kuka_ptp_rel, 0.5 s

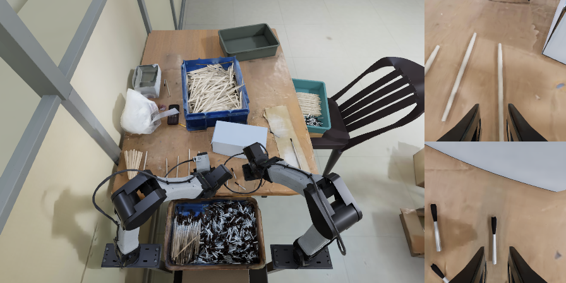R joints 29 96 52 -23 7 15, 327 -153 43, 40 8 -91, 21 -98 1, 22. L joints -54 112 61 -14 -47 -57, 335 62 52, 76 20 -62, 25 -97 0, 25. Camera -98 -2 952, 54 2 -84, 1 -100 -2

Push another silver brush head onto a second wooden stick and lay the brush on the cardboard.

R: PTP_REL {A1 0.07, A2 0.04, A3 -0.09, A4 0.15, A5 0.03, A6 0.06}
R: GRIP(23.5)
L: PTP_REL {A1 -0.10, A2 0.58, A3 -0.01, A4 0.15, A5 0.26, A6 0.45}
L: GRIP(25.6)
